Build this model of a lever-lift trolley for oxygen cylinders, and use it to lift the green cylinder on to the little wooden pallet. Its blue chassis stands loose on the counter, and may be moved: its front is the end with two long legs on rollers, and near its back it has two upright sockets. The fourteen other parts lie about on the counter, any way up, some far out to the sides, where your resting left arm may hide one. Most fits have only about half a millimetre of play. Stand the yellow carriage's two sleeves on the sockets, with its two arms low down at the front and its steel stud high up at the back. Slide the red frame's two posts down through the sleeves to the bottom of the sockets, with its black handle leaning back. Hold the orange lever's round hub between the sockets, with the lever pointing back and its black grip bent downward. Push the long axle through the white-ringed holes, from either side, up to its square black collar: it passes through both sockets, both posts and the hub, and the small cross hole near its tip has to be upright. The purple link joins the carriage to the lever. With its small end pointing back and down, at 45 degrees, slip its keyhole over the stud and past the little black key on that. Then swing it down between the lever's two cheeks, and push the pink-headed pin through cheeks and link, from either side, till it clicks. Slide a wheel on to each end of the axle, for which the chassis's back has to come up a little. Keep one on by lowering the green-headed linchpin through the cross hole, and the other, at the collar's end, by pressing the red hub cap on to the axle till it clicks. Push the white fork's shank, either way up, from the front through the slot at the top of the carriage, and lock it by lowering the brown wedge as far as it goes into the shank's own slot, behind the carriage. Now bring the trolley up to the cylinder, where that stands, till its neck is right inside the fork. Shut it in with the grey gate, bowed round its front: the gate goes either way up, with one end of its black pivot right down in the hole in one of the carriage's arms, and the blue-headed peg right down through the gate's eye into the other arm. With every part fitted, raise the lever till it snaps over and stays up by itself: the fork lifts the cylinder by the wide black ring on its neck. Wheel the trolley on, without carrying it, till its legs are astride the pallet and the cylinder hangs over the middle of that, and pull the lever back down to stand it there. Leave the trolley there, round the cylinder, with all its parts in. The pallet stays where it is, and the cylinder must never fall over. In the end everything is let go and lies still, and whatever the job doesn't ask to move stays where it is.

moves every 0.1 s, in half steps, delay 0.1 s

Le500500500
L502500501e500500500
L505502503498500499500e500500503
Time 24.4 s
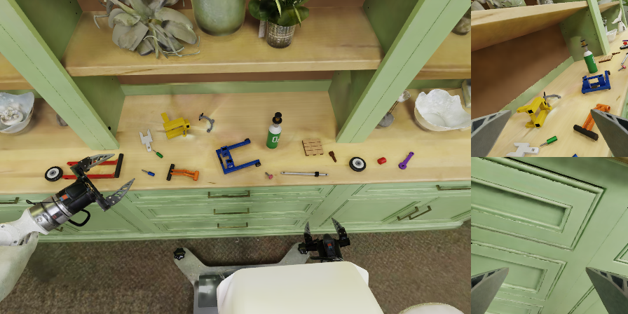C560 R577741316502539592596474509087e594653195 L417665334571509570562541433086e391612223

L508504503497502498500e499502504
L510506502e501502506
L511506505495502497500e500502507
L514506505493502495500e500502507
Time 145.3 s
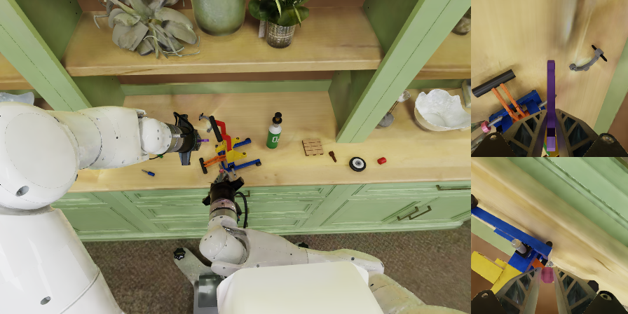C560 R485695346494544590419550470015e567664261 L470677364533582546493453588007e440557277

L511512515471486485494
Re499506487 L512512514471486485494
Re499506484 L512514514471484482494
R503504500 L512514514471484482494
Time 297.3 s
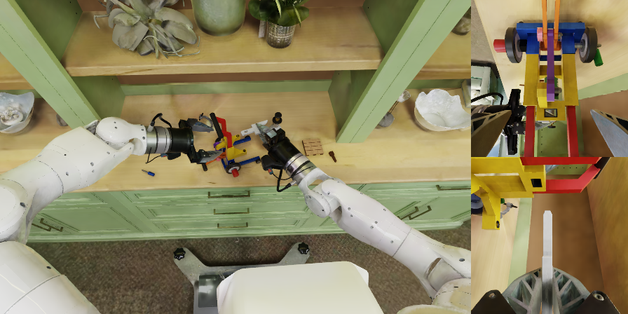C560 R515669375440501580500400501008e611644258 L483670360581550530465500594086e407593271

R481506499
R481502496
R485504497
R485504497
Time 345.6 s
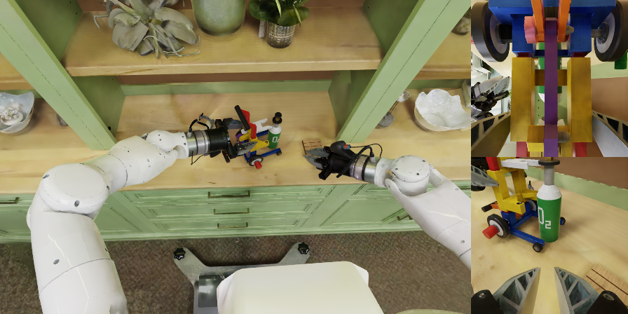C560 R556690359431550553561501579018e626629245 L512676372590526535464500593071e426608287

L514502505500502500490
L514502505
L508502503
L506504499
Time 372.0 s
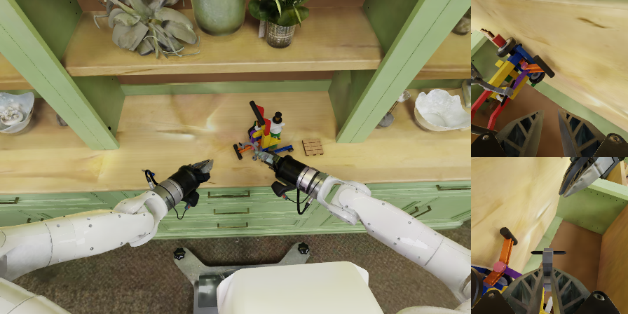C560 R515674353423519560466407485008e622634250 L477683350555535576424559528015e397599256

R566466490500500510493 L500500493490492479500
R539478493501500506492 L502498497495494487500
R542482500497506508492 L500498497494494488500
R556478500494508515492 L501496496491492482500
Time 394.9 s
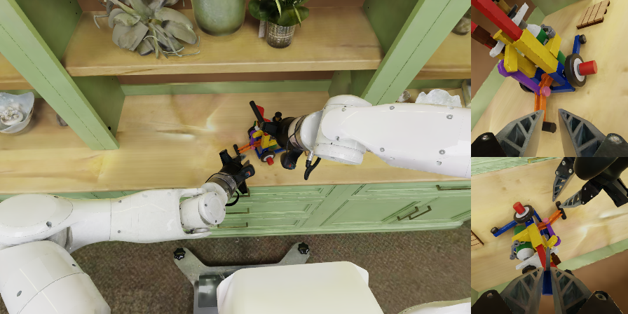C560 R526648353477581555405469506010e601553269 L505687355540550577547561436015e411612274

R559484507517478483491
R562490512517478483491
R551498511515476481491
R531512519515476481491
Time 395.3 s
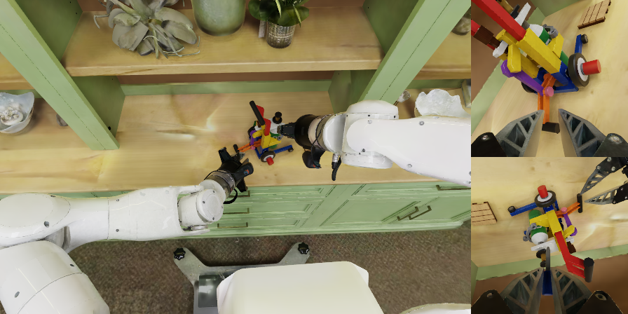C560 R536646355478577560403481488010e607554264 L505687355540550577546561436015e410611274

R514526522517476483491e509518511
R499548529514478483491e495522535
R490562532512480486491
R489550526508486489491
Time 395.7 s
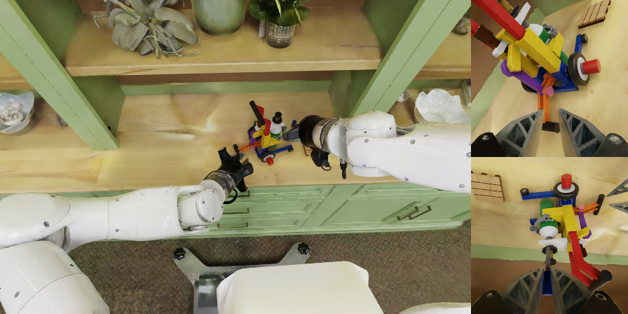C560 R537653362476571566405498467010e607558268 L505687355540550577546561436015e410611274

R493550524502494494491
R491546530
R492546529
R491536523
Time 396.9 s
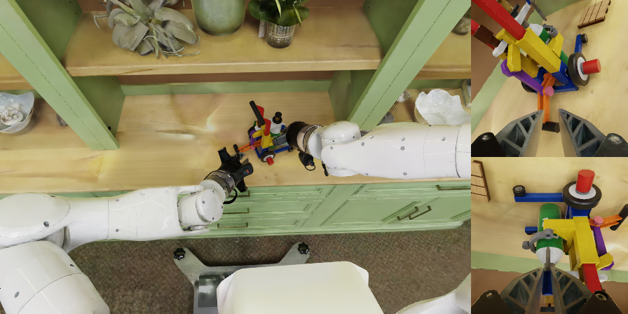C560 R534670371476572566406500465010e599565282 L505687355540550577546561436015e410611274

R497510505
R498504506
R499500504
hold
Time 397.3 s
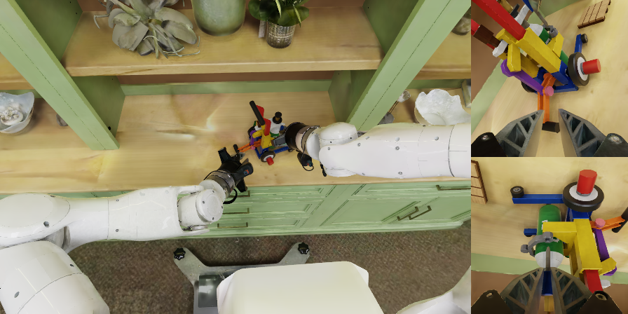C560 R534671372476572566406500465010e598566283 L505687355540550577546561436015e410611274

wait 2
R499502502498498499491
R499508502
R500510503497500498491
R500512500
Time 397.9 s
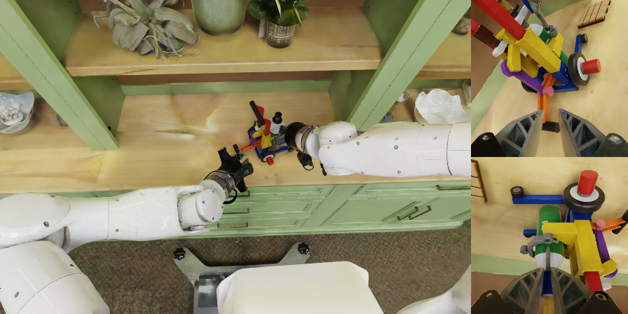C560 R534672372476572565407501464010e598566284 L505687355540550577546561436015e410611274

R499510502
R500512500
R502512501
R502512501
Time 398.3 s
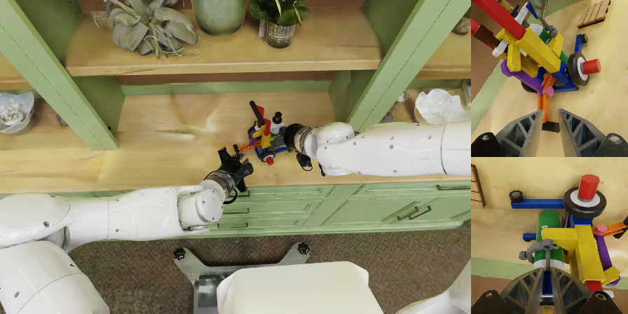C560 R534675372476573564407501464010e597567285 L505687355540550577546561436015e410611274

R502512501
R502512501
R502514501
R503514500
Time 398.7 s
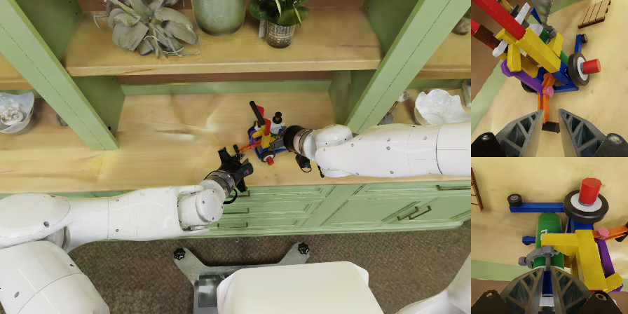C560 R534677372476573564407501464010e596568286 L505687355540550577546561436015e410611274

R503508500
hold
hold
hold
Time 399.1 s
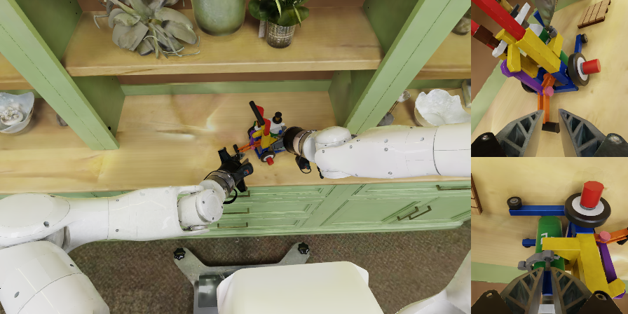C560 R534678372476573564407501464010e596569286 L505687355540550577546561436015e410611274

R500506500
R500510500
R500514500
R500514500
R500514500498498499491
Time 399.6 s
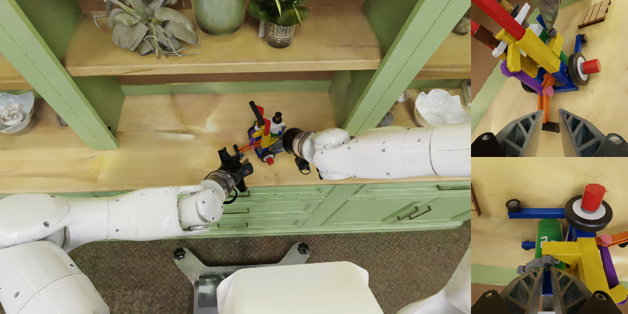C560 R534680372476573564407501464010e595570287 L505687355540550577546561436015e410611274

R500512500
R502506501
hold
hold
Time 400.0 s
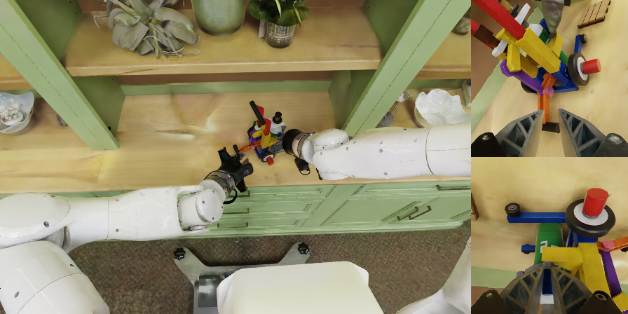C560 R534682372476573563407501464010e595571288 L505687355540550577546561436015e410611274

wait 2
R500502500500500500514
R500502500500500500509
R501500498500500500505
R500498500
hold
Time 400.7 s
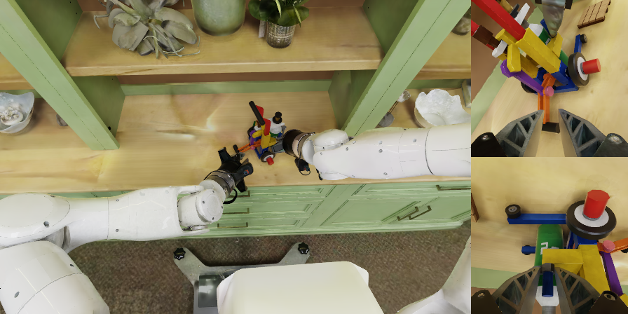C560 R534682372476574563407501464018e596570287 L505687355540550577546561436015e410611274

hold
R501488491
R504478483
R511468474
R513462468
R508474481
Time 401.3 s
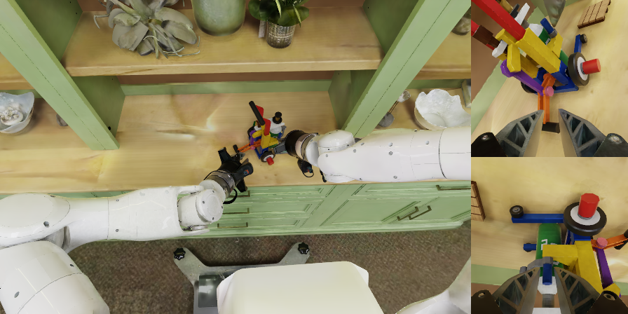C560 R535678368476574563407501464018e598568285 L505687355540550577546561436015e410611274

R502490494
hold
hold
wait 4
L502470501505506511512
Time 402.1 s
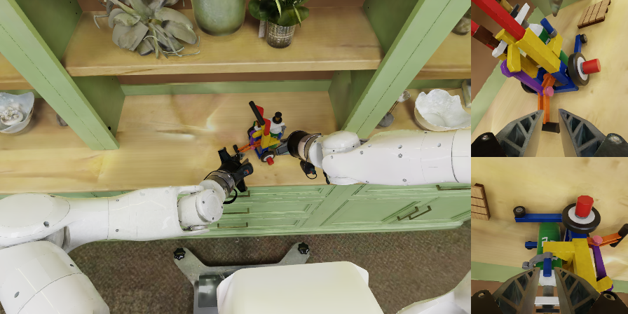C560 R536676366476574563407501463018e599566282 L505687355540550577546561436015e410610274

L504440505508510520512
L507446507508506513507
L509446508509508516500
L510434510510512524500
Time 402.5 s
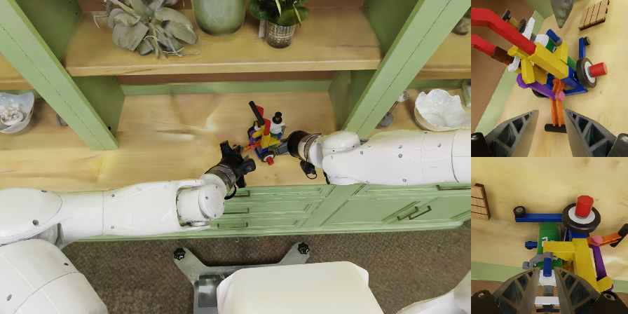C560 R536676366476574563407501464018e599566282 L505679355537552577534569436027e410604275

L512442511510510514500
L511450508510510517500
L507446507511512527500
L512436511514514529500
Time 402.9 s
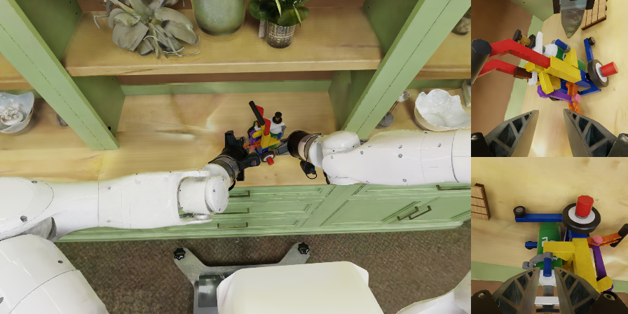C560 R536676366476574563407501464018e599566282 L506669357536553577520577439027e412597276

L512442511513514531500e531424515
L511450508513514531500e537418514
L509450511513516531500
L508460510512516532500
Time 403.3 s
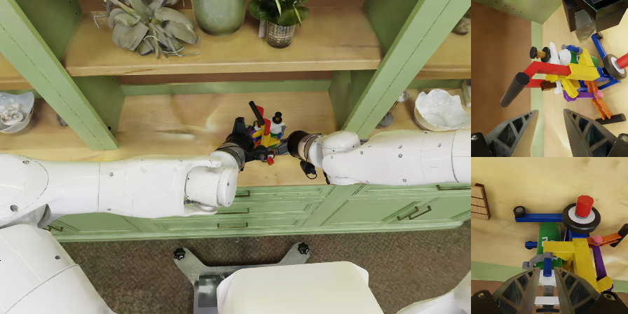C560 R536676366476573563407501464018e599566282 L508658359532553579497583445027e418583279

L505460513514514532500
R474498489506500509508 L506466512513512531500
R446496477511502520508 L505470511511512530500e552428495
R452506471504500515505 L504478508509508518500e543442494
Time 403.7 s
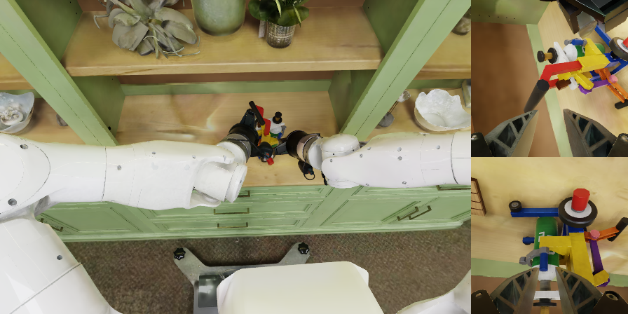C560 R531674365472568567407497465025e599568283 L509650362528553580471584455027e426570279

R453520472504500512500 L501484508507506517500
R444526476509502518500 L503490507508508520500
R436538463506498519500 L504486508510510521500
R440548463505500518500 L503492507507510522500
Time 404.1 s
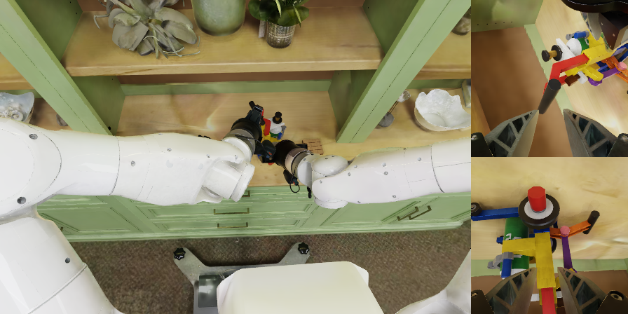C560 R522677362466561571407489465025e598573287 L510647363526552582459582461027e433562278

R444548468506500516500 L504494508508508520500e546462493
R453550470505500513500 L503494507507508517500e548466494
R469536481503500509500e486550520 L502498504505506513500
R476534486500500507500e492544514 L498500506505504513500
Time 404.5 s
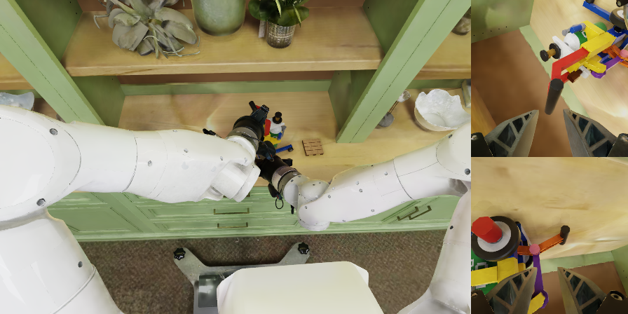C560 R511685355459553574409480464025e592584294 L511645364524551583446578468027e441555277

R481528492503502507500 L502506504504504512500
R481528492501500506500 L502506504505504511500
R486524492 L499504504504504508500
R488516496502500504500 L499504502503502507500e528484495
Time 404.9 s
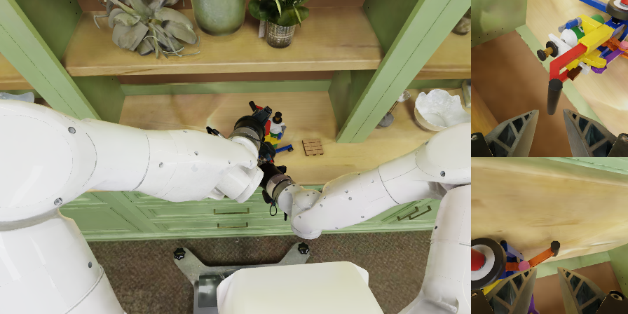C560 R508690354458551575409477464025e590591296 L511647365523550583440574472027e445554277

R488512496e506532502 L500502503501502506500e529482493
R492516494e511534498 L500500503503502507500
R493514495499502504500 L498500503
R491512496 L502504501502502504500
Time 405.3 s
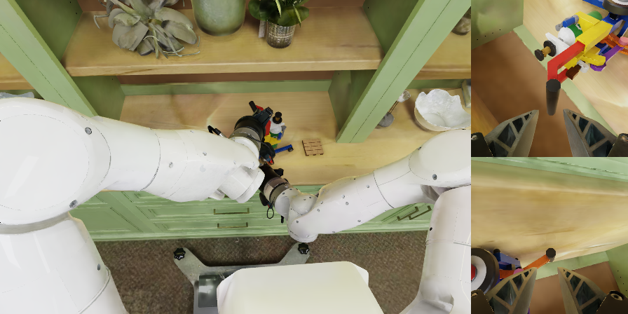C560 R506692353457549576410476464025e590596297 L511647365522550584437573473027e449552276

R492512497 L500502503502502504500
R493506500 Le518492495
Re508512496 Le513492495
Re509512497
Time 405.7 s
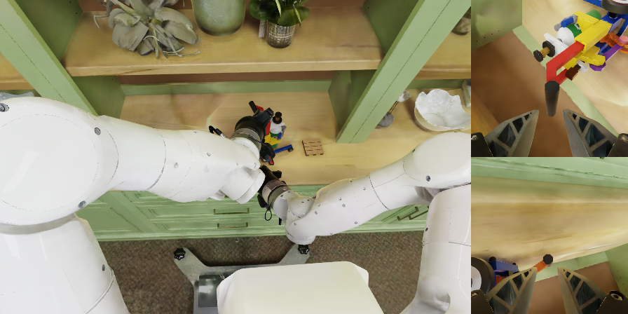C560 R505693353456548576410475464025e590598297 L511647366522550584436572474027e451551276

hold
hold
hold
L502510514
L506518526
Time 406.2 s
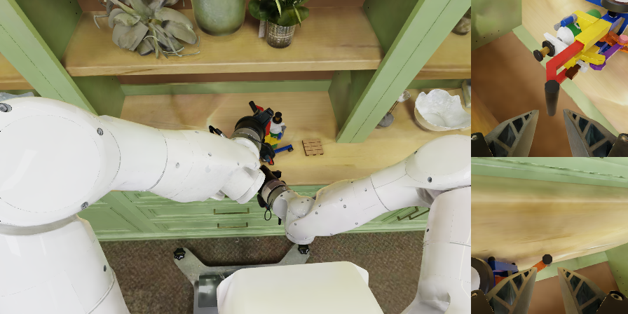C560 R505694353456549576410475464025e591599297 L511647366522550584435572474027e452551276

L506522523
L506518519
L505514518
L504514515e518504505
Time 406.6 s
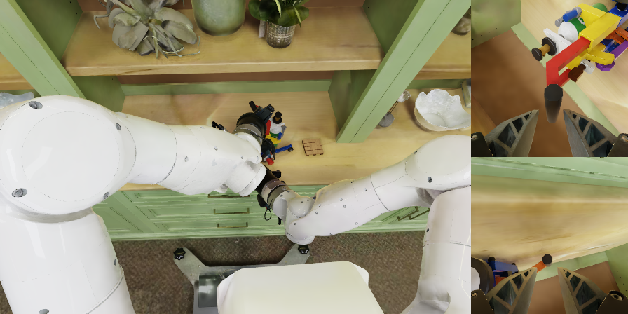C560 R505694353456549576410475464025e591599297 L513650371522549584436572474027e454554279

L502514511e518502505
L501508506
L503508507
L503512509
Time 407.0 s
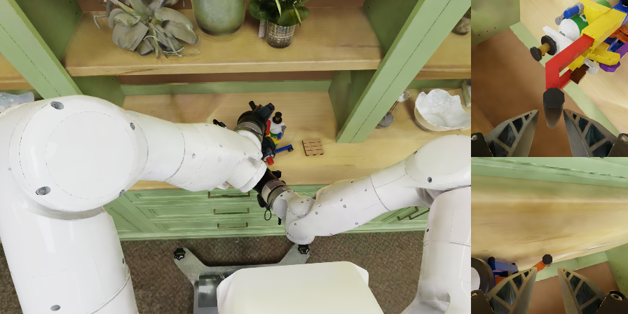C560 R505694353456549576410475464025e591599297 L513651374522549584435572475027e456555280

L502514511
L501510506
L500506500499502502473
L501506498499502502473
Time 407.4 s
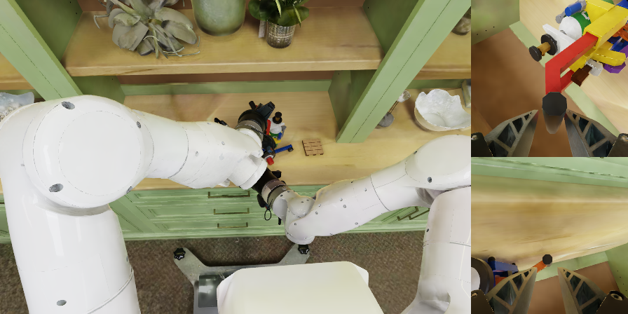C560 R505694353456549576410475464025e590599297 L514652375522550584435572475014e457556281

L500502500500500500486
L498502499500500500486
L498502499500500500486
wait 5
R494508513
R487514525502500501500
R486514524
